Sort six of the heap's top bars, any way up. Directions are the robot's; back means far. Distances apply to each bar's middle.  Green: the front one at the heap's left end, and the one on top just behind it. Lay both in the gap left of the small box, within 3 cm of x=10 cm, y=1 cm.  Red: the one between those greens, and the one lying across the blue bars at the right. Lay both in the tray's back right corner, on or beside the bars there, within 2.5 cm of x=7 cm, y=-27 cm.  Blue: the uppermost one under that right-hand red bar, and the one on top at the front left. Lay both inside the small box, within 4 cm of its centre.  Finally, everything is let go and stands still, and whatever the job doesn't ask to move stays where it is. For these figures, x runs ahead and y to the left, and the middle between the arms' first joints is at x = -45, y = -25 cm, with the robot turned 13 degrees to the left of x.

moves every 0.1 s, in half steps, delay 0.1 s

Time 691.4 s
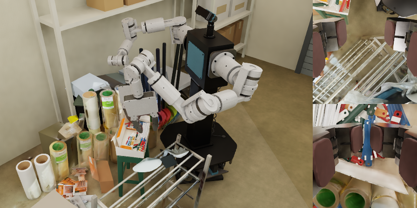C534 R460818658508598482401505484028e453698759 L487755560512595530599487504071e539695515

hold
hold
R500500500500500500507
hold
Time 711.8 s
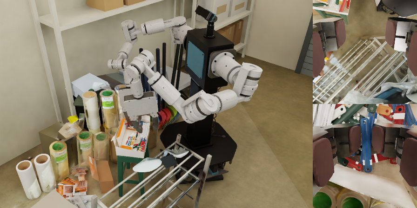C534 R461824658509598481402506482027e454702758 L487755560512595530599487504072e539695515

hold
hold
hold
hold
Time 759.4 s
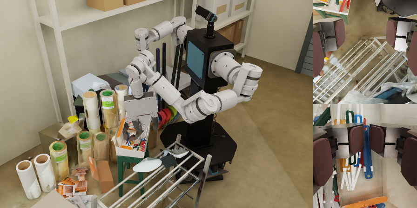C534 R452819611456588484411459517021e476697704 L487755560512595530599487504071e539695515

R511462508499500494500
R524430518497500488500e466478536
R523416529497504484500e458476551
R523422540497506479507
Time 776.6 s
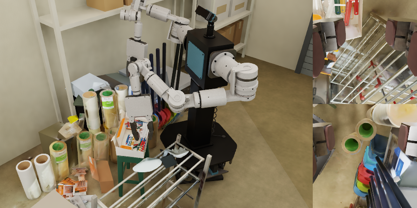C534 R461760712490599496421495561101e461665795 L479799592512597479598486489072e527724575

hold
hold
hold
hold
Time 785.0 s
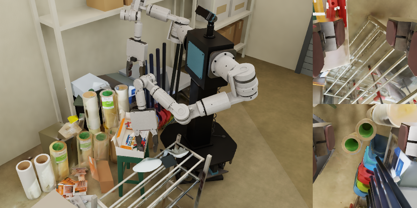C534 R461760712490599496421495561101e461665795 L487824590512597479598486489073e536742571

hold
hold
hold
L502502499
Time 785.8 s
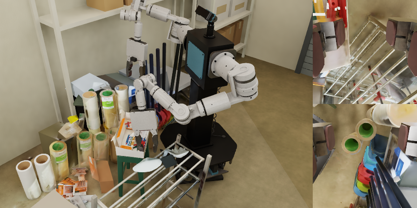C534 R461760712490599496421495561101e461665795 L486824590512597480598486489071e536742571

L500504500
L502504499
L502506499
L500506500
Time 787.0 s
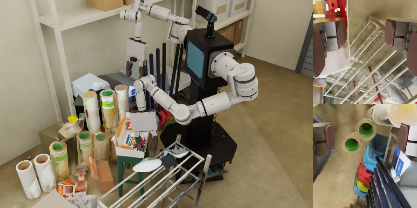C534 R461760712490599496421495561101e461665795 L486826590512597480598486489071e537743571

hold
hold
L500502500
L500500500
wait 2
L500498500
L501496502
L501496502
L501496502
hold
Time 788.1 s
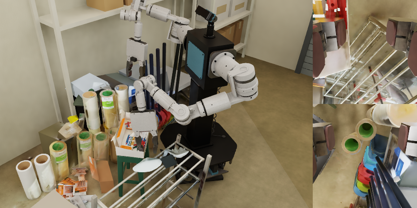C534 R461760712490599496421495561101e461665795 L486826590512597480598486489071e537743571

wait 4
L500500504
L500500504
L500500504
L500500504
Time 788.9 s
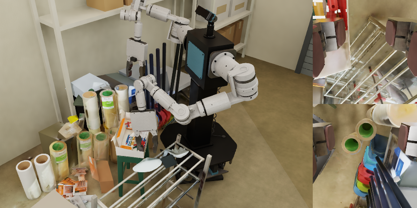C534 R461760712490599496421495561101e461665795 L486826590512597480598486489071e537742571

hold
L502500504
L500500504
L500500504
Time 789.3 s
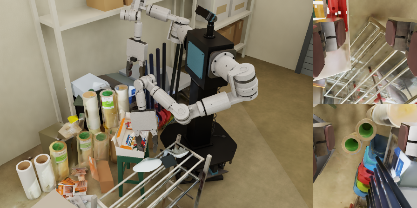C534 R461760712490599496421495561101e461665795 L486826591512597480598486490071e537742572

L500500504
L500500504
L500500504
L500500504
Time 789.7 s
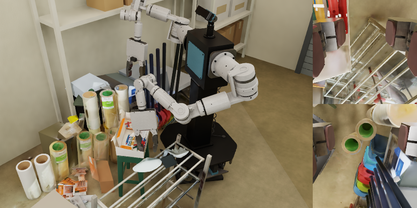C534 R461760712490599496421495561101e461665795 L487825592512597480598486490071e536742573

L500500504
L500500504
L500500504
L500500504
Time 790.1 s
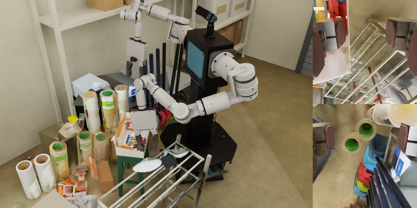C534 R461760712490599496421495561101e461665795 L487825593512597480598486490071e536742574

L500500504
L500500504
L500500504
hold
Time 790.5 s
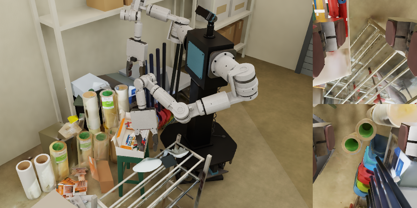C534 R461760712490599496421495561101e461665795 L487825594512597479598486490071e536742574

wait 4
L501500502
L500500504
L501500506
L501498506
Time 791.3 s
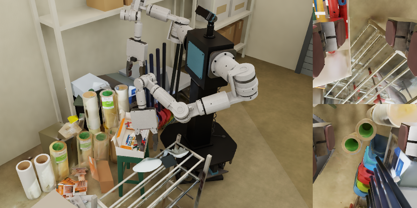C534 R461760712490599496421495561101e461665795 L487825595512597480598486490071e536742575

L500498504
hold
L499500503
L500502504
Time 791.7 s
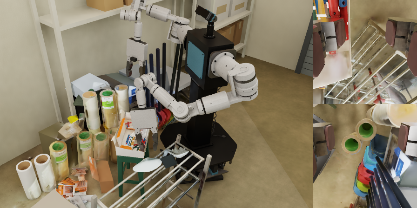C534 R461760712490599496421495561101e461665795 L487825595512597479598486490071e536741575

L500500504
L501500506
L500500504
L500500504
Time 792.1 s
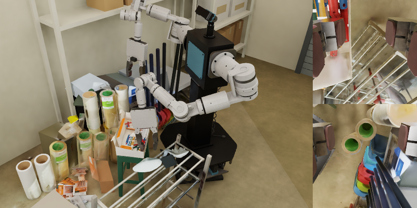C534 R461760712490599496421495561101e461665795 L487825596512597479598486490071e536741576

L500500504
L500500504
L500500504
L500500504
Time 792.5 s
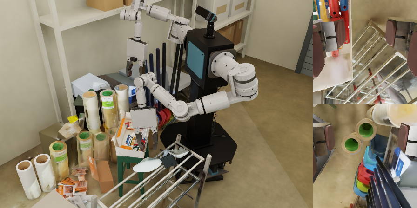C534 R461760712490599496421495561101e461665795 L487825597512597479598486490071e536741577

hold
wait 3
L502496499
L501490497
L500494500
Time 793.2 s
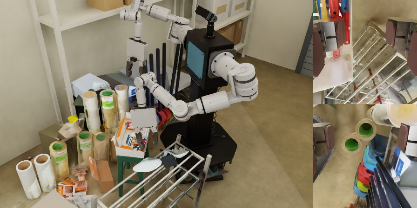C534 R461760712490599496421495561101e461665795 L486825598512597479598486490071e536741577

L499498503
L500500504
L500500504
L500500504
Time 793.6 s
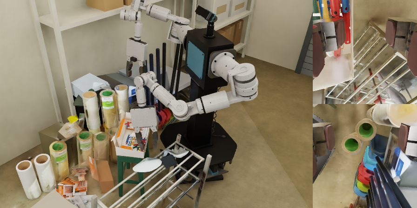C534 R461760712490599496421495561101e461665795 L486824598512597479598486490071e535740577

L500500504
L498500505
L498500505
hold
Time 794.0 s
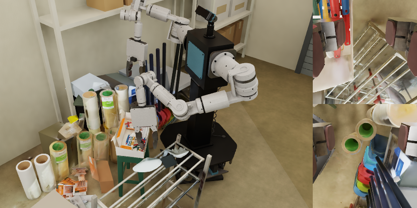C534 R461760712490599496421495561101e461665795 L486824599512597479598486490071e535740578

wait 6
L502502499
L502504499
L502504499
L500504500
L500504500
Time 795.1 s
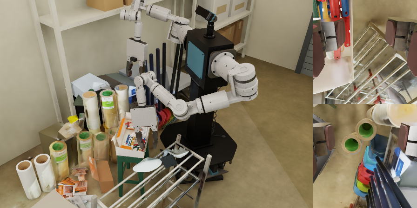C534 R461760712490599496421495561101e461665795 L486825599512597479598486490071e535740579

hold
L499502498
L499502498
hold
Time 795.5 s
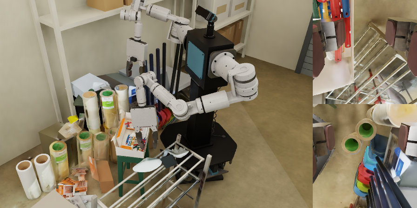C534 R461760712490599496421495561101e461665795 L486825599512597479598486489071e535740579

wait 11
L498500501
L496500500
L496500500
L496500500
L496500500
L494498501
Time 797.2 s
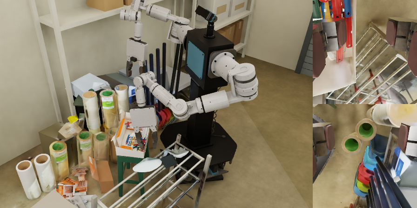C534 R461760712490599496421495561101e461665795 L486825599512597480598486489071e535740579

L496498500
L497500499
L496500500
L496500500
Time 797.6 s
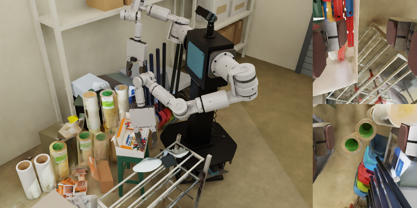C534 R461760712490599496421495561101e461665795 L485825599512597480598486490071e535739579

hold
L496500500
L496500500
L496498500
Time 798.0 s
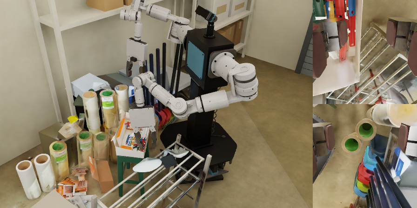C534 R461760712490599496421495561101e461665795 L484825599512597479598486490071e534739579

hold
hold
hold
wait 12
L506486508511498499500
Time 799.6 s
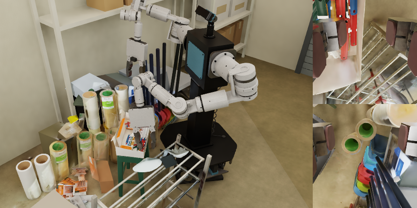C534 R461760712490599496421495561101e461665795 L483825599512597479598486490071e534738579

L513474514521498497500
L511482510525498497500
L507494510525496497500
L505500506522496499500
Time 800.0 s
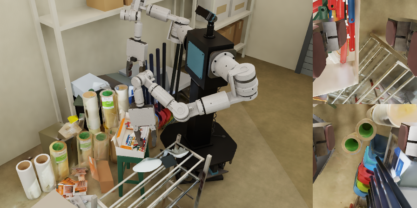C534 R461760712490599496421495561101e461665795 L485822602513599494598486489071e535740573

L504500503511498499500
L504502503511498499500e503502468
L505502506513498499500e505502463
L504502500513498499500
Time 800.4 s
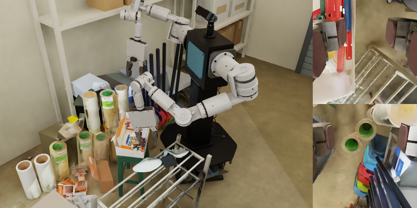C534 R461760712490599496421495561101e461665795 L486822604515599505598486489071e537742566

L504500505513498499500
L504502505511498499500
L504502503508500498500
L504502503508500498500
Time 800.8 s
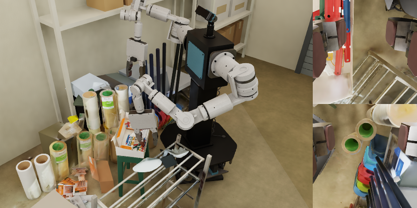C534 R461760712490599496421495561101e461665795 L487822604515598513598486489071e538743562

L502502504506498499500
L504502503506498499500
L504502503506500499500
L503504501506500499500
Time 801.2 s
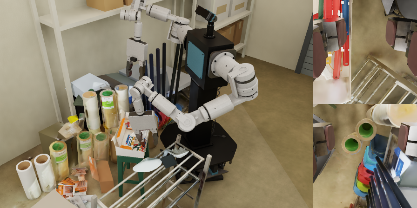C534 R461760712490599496421495561101e461665795 L488822605516597518598486489071e539744560

L504502503506498499500
L504502503506498499500
L502502504506500499500
L502502504506500499500
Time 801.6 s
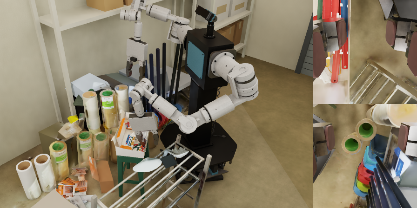C534 R461760712490599496421495561101e461665795 L488823606516596522598486488071e541746558

L504502503506500499500
L504504503506498499500
hold
hold
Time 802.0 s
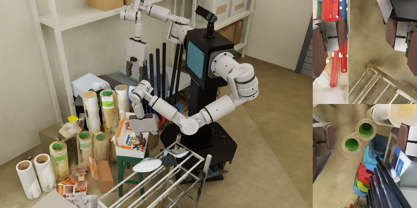C534 R461760712490599496421495561101e461665795 L488823606516595527598486488071e542746556

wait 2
L499502498
L499504498
L501504497
L501504497
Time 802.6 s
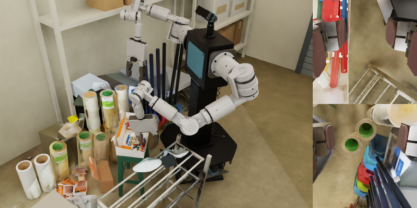C534 R461760712490599496421495561101e461665795 L488823606516595527598487489071e542747556

L499504498
L498504496
L498504496
L499504498
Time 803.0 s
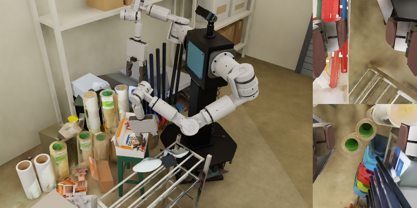C534 R461760712490599496421495561101e461665795 L488824606516595527598487489071e542747556

hold
hold
hold
hold
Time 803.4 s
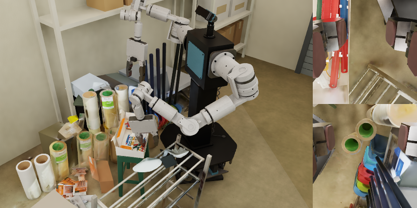C534 R461760712490599496421495561101e461665795 L488824606516595527598487489071e542747556

hold
L500502500
hold
L503502501
L501504502
L501504502
L501504502
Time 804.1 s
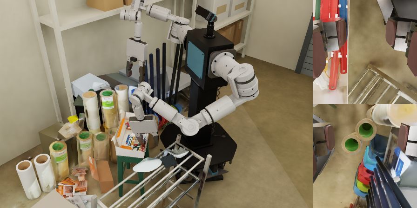C534 R461760712490599496421495561101e461665795 L488825606516595527598487488071e542747556

hold
hold
hold
hold
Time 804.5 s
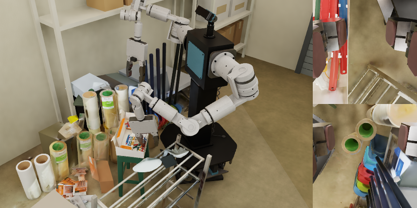C534 R461760712490599496421495561101e461665795 L488825606516595527598487489071e543747556

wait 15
L497500499502502499500
L496500497502506499500
hold
L497500499503502501500
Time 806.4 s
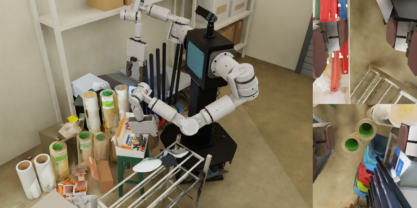C534 R461760712490599496421495561101e461665795 L488825606517595528598487486071e542747556

L496500497504504500500
L496500497
L497498499502502499500
L495498498502504499500
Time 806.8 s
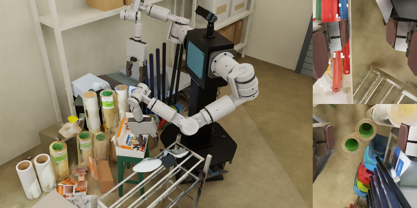C534 R461760712490599496421495561101e461665795 L488825606518594529598487483071e541746555

L496500497
L496500497502504499500
L496500497504506500500
L496500497
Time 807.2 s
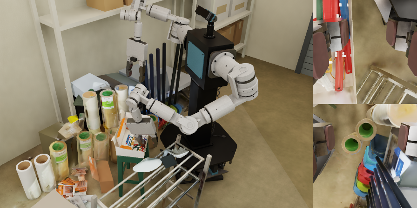C534 R461760712490599496421495561101e461665795 L487825605519593530597487480071e540744555

L496500497502502499500
L495500498502504499500
hold
hold
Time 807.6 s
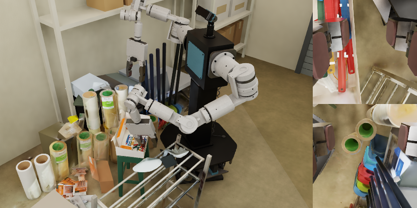C534 R461760712490599496421495561101e461665795 L487825605520593532596487477070e540743554

hold
hold
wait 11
L503494501504496498500
L507490501507490497500
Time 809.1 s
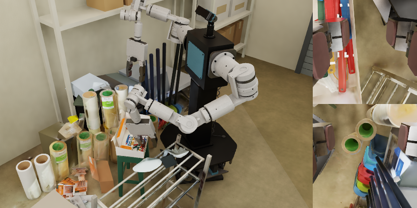C534 R461760712490599496421495561101e461665795 L487825605521593532596487477070e540743554

L505492502506492499500
L503496505504494500500
L501498506
L501498506502496499500
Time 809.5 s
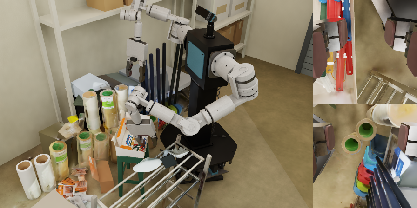C534 R461760712490599496421495561101e461665795 L487824606519591536597487482070e541745553

L501498506
L502498504502496499500
L502500504
L502500504503496501500
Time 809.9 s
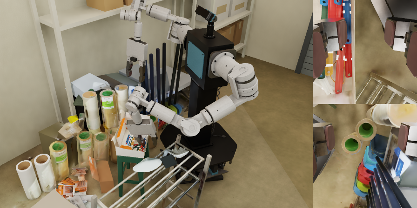C534 R461760712490599496421495561101e461665795 L487823607519591538598487484070e542745553

L501498506
L500498504502498499500
L500498504502496499500
L502498504
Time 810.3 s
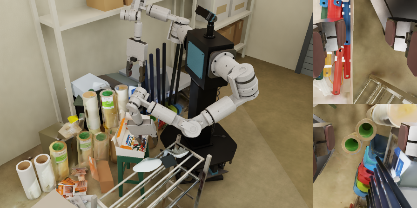C534 R461760712490599496421495561101e461665795 L487823607518590539598487486072e543746552

L502500504502498499500
L500500504502496499500
L502498504
hold
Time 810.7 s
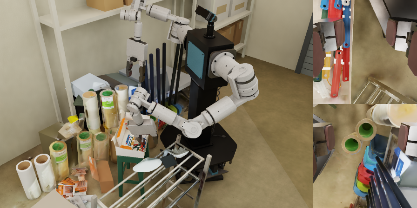C534 R461760712490599496421495561101e461665795 L488823609517590541598486488073e543747552

hold
hold
hold
hold
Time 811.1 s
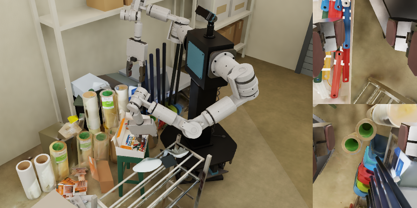C534 R461760712490599496421495561101e461665795 L488823609517590541598487488071e544747552

hold
hold
hold
hold
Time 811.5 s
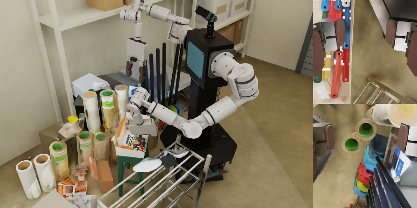C534 R461760712490599496421495561101e461665795 L488823609517590541598487488070e544747552

hold
hold
hold
hold
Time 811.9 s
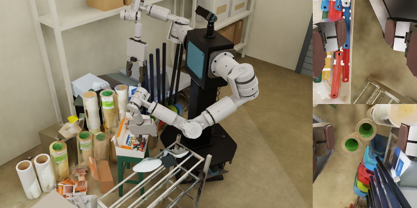C534 R461760712490599496421495561101e461665795 L488823609517590541598487488070e544747552

hold
hold
hold
hold
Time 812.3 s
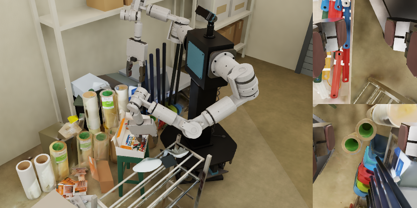C534 R461760712490599496421495561101e461665795 L488823609517590541598487488071e544747552

hold
hold
hold
hold
